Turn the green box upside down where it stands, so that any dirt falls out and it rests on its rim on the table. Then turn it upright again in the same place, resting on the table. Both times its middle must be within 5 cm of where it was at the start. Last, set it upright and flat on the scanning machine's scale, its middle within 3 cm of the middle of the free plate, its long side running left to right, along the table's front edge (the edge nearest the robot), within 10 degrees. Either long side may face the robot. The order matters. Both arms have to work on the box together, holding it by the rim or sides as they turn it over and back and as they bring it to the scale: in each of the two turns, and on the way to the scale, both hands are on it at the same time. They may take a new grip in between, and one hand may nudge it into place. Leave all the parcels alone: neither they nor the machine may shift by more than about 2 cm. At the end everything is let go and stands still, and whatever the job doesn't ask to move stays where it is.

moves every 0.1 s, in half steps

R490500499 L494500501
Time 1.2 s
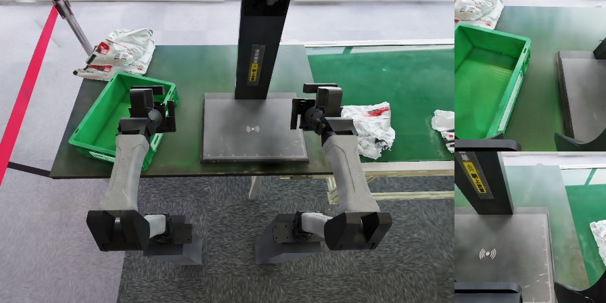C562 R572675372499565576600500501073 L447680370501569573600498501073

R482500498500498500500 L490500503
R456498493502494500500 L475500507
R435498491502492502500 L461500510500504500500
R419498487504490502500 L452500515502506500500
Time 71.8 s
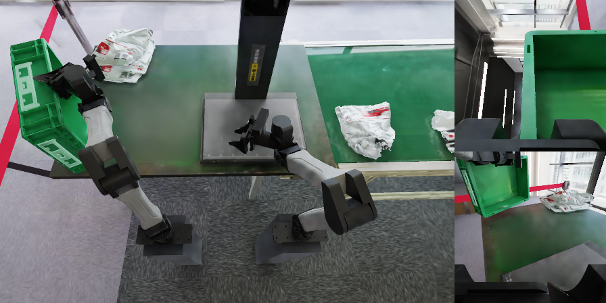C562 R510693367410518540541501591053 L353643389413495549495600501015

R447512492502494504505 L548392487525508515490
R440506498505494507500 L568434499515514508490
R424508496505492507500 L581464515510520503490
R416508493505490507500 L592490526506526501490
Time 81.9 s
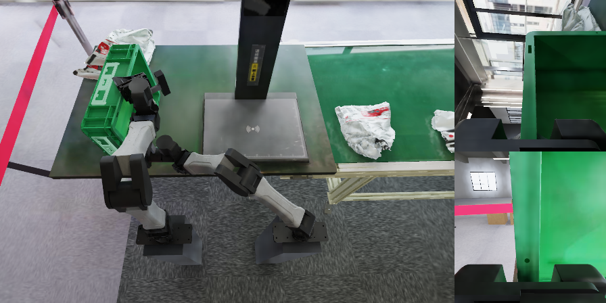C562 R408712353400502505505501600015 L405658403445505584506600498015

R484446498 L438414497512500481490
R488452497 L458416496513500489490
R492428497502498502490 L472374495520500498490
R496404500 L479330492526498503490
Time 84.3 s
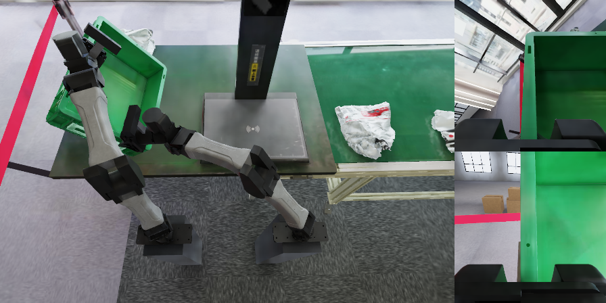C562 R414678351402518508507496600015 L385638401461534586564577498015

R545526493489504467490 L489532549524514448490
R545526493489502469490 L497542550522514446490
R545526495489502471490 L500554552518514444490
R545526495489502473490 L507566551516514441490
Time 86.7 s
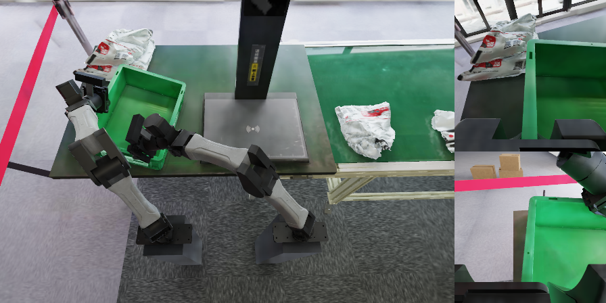C562 R421696353409540511511497599052 L380698410506551586597517483015

R505550492492500481500 L467612484484490462490
R515528494494500483500 L474612475480486464490
R521518494494500485500 L483604468477486469490
R523506494495500487500 L488604464475484471490
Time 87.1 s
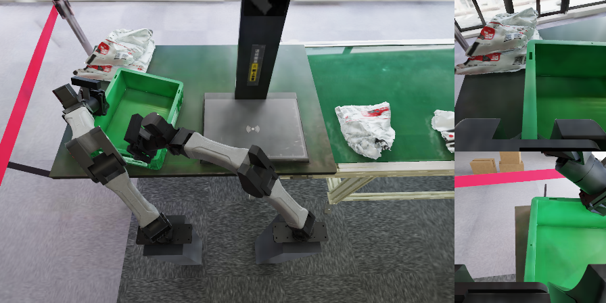C562 R422696352411544510510499599052 L377703411509551586598511483015

R518498498497502492500 L492598465475484473534
R510490499 L492594463474484475534
R504486500 L492594463474484475530
R500490504 L504602464473486471509
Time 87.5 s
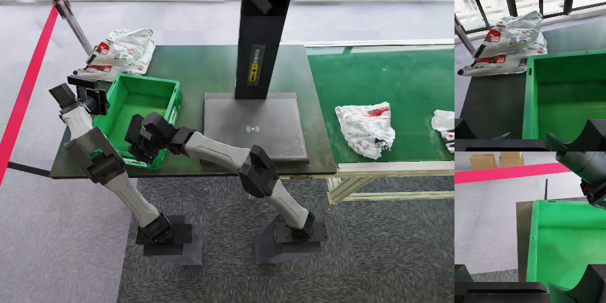C562 R424696351412547509510500599052 L374701411507549587598513485050

R500496504 L512612463471488469500
R500498504 L512614463471488469500
L512612463471488471500
R500500504 L514602465472490475500
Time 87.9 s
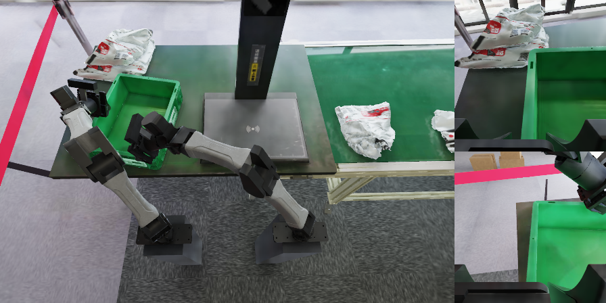C562 R424695351412547509510500599052 L374707409507553584599506488049

R505490507 L516562465478494482500
R509480507 L513512473487498489500
R534458524502500500500 L505446470
R554438540 L500400466502498500500
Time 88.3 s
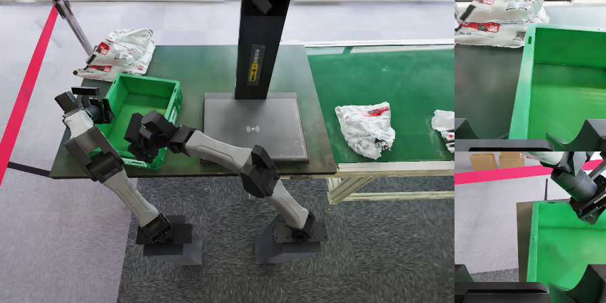C562 R426693351413548509510500599052 L376715404510561579599496490049

R568436560520496504500 L499384456502484500500
R571442572534494506500 L497366455504472504500
R567468571544490503500 L500362458507462507500
R555500566548488501500 L501382454505458507500
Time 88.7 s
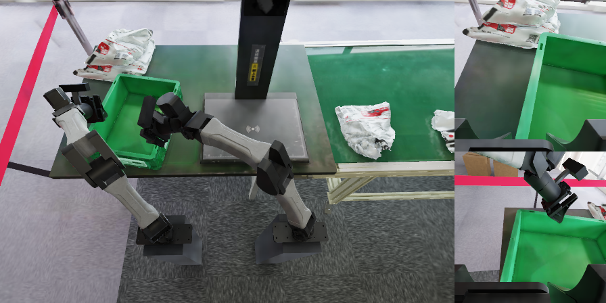C562 R437680363411543517511484598052 L375702397499562578600495505049

R531524546536488500500 L502422464504468504500
R531530554536488500495 L498440464502466502500
R531520566540488502495 L498446458500462502500
R528508557536490504500 L502446462502468504500
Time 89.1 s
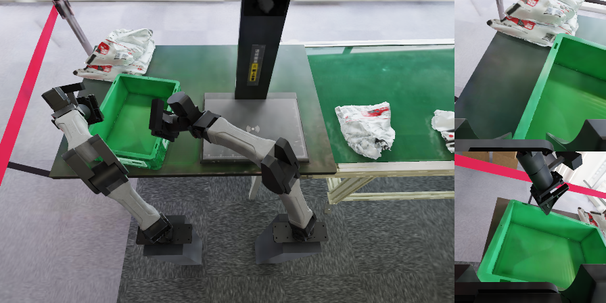C562 R443684371412543520506468594046 L374699391486566574597494524049

R531498568540490506500 L500430460505466507500
R531496572545488509500 L500426458507464507500
R524500555537488508500 L502434464507472507500
R525510563540488506500 L502438460505468507500
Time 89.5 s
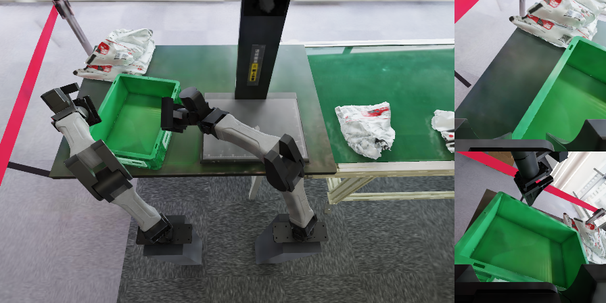C562 R449683381411537525504451587046 L374695385474567570592494540049

R525514571544488505500 L501444454503464506500
R518514556538488506500 L504450460503470506500
R519524564542488504500 L505450456504468504500
R517536570544488505500 L505452450504464504500
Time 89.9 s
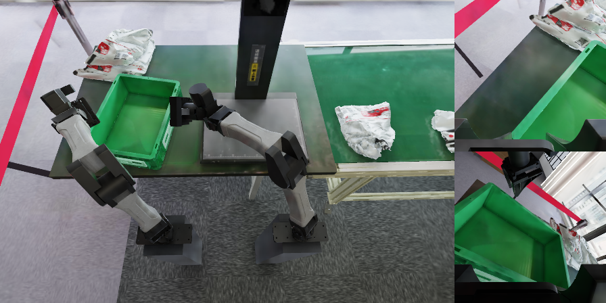C562 R452681390409531528503437578046 L373693380464568564585495553049

R510540553534488502500 L508456459504472504500
R507556563536488500500 L509458455502468504504
R505578569540488498500 L505460452502462504500
R502598577545488497500 L508468443502456504500
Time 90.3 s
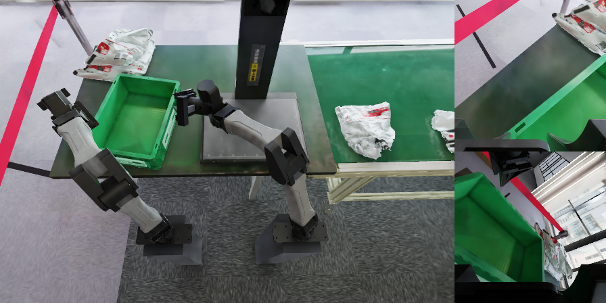C562 R455679400407520531503420560046 L373692372452570553572496570052

R503606581547488497500 L510470441502454504500
R498600576549488497496 L510474443502452504500
R492588572552486500500 L509476449502452504500
R483572563556486502500 L509480453502452504500
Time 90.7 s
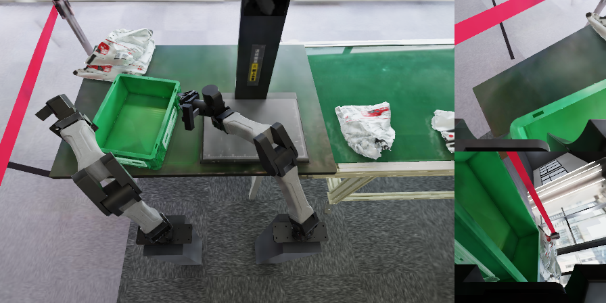C562 R456690411407516532499410544040 L373693365442571539555498584052

R478550558558486504500 L511484457500454502500
R484530540546488505500 L509480469502466504500
R484526533544490505500 L511480475502468504500
R487528527540490504500 L510482481504472504500
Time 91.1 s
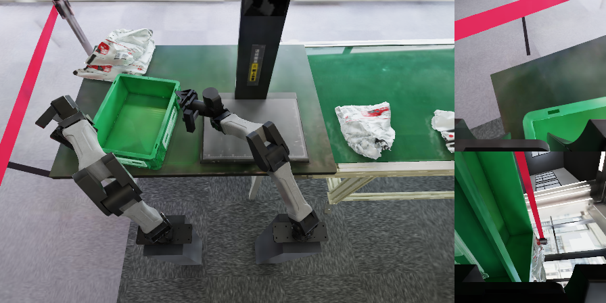C562 R452693418405507530499402520040 L373695359435573523534501594052

R487540527538490504500 L510486485504474504500
R492554521526492501500 L509484491504480504500
R496562518518494500500 L509488493502482502500
R496558516514496499500 L508492497502484502500
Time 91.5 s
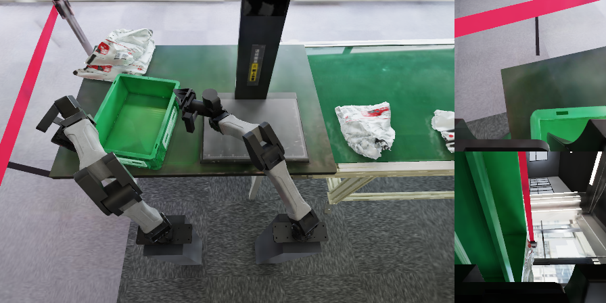C562 R450694421404502528500400507040 L373695357433572514522502598052

R495554513512496501500 L508494501502484502500
R495554513512496501500 L506494505502484502500
R495556512508496499500 L505494507502486502500
R495560510 L503488508502488502500
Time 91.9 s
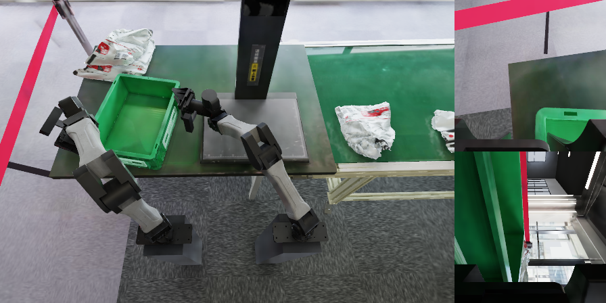C562 R449693423404500528501400501040 L374698355432573507514503599052

R497560506 L501480512504492504500
R500560504 L500474516506496505500
R502562502 L502474516506500505500
R502564502496496498500 L502476516506502505500
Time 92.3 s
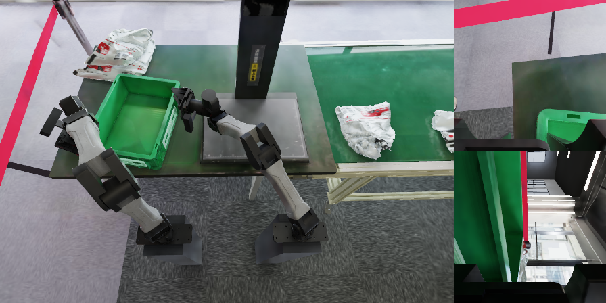C562 R448694423404498527501400498040 L374698355432573503509504600052

R502560502496496498500 L502476516506504505500
R504552502492498495500 L502480514504504504500
R504550502489500493500 L501484510
R504552502487502493500 L500488504
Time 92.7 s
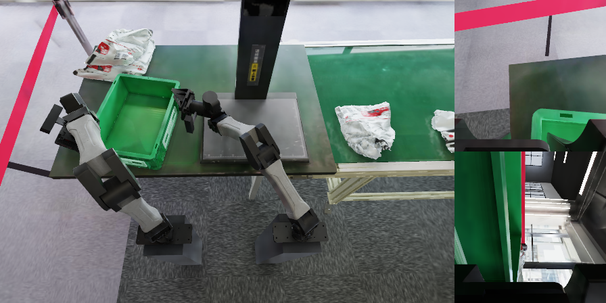C562 R448694423403495525504400495040 L374696357431572505510502599052

R504550502487502493500 L500492500
R504550502487502493500 L500496498
R502548502487502493500
R502548502487502493500
R502548502487502493500
R502546502487502493500
R502546502487500493500
R502546502487500493500
R502546502487502493500
R502546502487502493500
R502546502487502493500
R502546502487500493500
R502546502487500493500
R502546502487500493500
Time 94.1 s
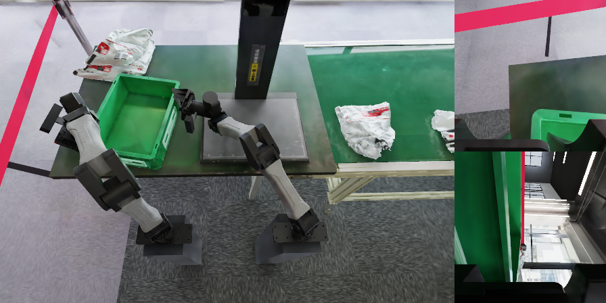C562 R448694423403495525504400495040 L374696357431572505510503599052

R500500500500500500500 L500500500
hold
hold
hold
R502512502496500498500
R502518502494502497500
R502524502492502495500 L498500500
R502526502492502495500
R502530502490500495500
R502538502489500493500
R502542502489502493500 L498502502
R502548502487502491500
R504548502487502491500
R502548502487502491500
R502548502487502491500
R502548502487502491500
R502548502487502491500
R502548502487502491500
R502548502487502491500
R502548502487502491500
R502548502487502491500
R502548502487502491500
R502548502487502491500
R504548502487502491500
R502548502487502491500
R500500500500500500500 L500500500
hold
hold
hold
R500512500496500498500
R500520500494500497500
R502524502492500495500
R502526502492500495500
R502532502490500495500
R502538502489502493500
R502542502487502493500
R502548502487502491500 L500502500
R502548502487502491500
R502548502487502491500
R502548502487502491500
R502548502487502491500
R502548502487502491500
R502548502487502491500
R502548502487502491500
R502548502487502491500
R502548502487502491500
R502548502487502491500
R502548502487502491500
R502548502487502491500
R502548502487502491500
R500500500500500500500 L500500500
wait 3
R510500499
R518498500498500498500
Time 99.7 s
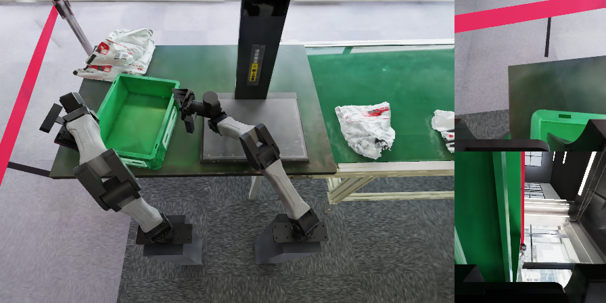C562 R448694423403495525504400494040 L374696357431572505510502599052

R530508503494502497500
R539516508492504495500
R541518510489504493500
R537526516487504493500
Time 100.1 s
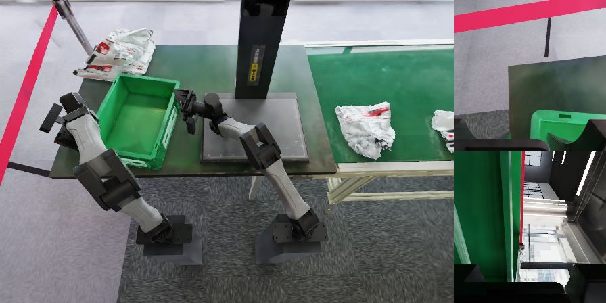C562 R450695423403494525504400492040 L374696357431572505510502599052

R530532519485504492500
R526530519485504492500
R509478509
R492426499515498512500
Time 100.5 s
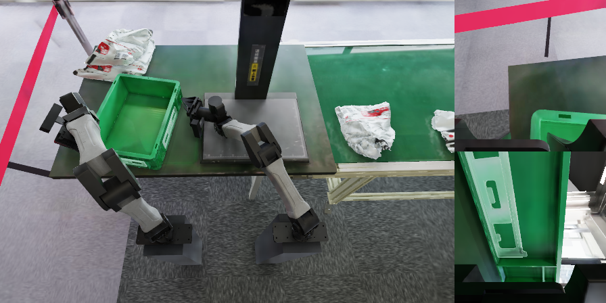C562 R455712426404508528494401508040 L374696357431572505510502599052

R486412499519500514500
R484418500517500514500
R484418500517500514500
R484418498517500514500
R484418498517498514500
R484418498517498514500
R482416498519498514500
R484418498519500514500
R486418501519500514500
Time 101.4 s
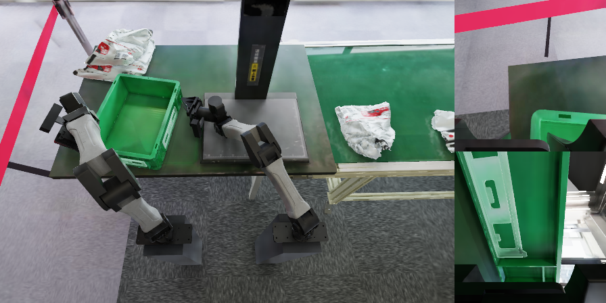C562 R455712426404508528494401509040 L374696357431572505510502599052

R492420503519500512500
R492422503519500512500
R494432499517500512500
R494444497513500509500
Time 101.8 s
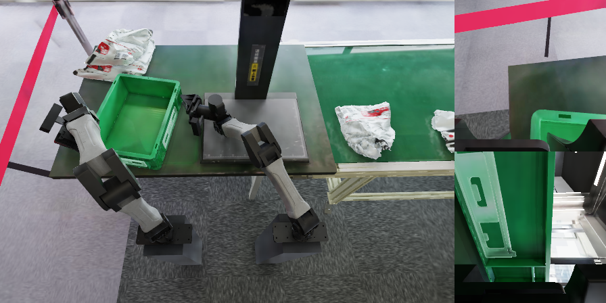C562 R455708427404504528498400505040 L374696357431572505510502599052

R494454497509500507500
R496464498506500505500
R498470498
R500472500
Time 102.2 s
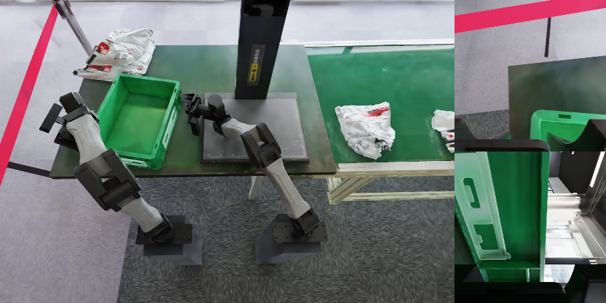C562 R454706427404502528499400503040 L374696358431572506510502599052

R500474500
R500476500
R500486500
hold
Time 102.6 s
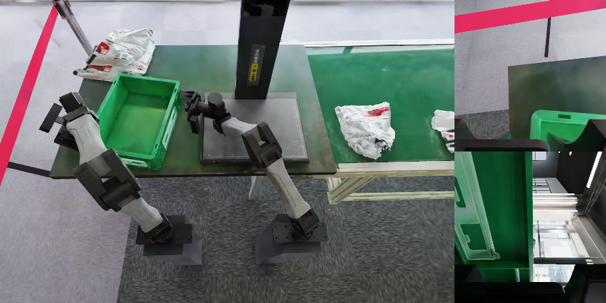C562 R454702427404500529501400501040 L374695358431572506510502599052

R500508500
R500510500
R500510500
R500510500
R500510500
R500510500
R500510500
R500510500
R500510500
R493508493500498498500 L497512506500504500500
R483508486 L497524512500508500500
R471510475498496498500 L495548513502510500500
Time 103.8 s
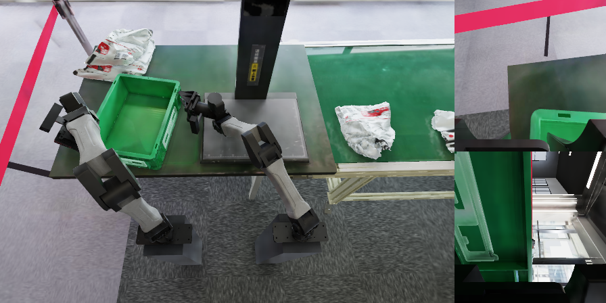C562 R453702426404500528501400501040 L374696358431572507512503599052

R463508470 L494568515502510500500
R467510472498496498500 L495570512502508500500
R474510479 L493560513504504502500
R482510484498496498500 L490546515508502505500
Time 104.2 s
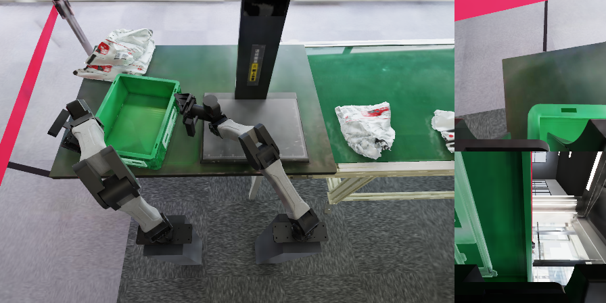C562 R449702423404500527501400501040 L375705358433574508516504599052

R480510482 L488532515508502505500
R474510475498494498500 L491532511506500505500
R471510473498494498500 L493532509506500505500
R469510471498494498500 L495532506
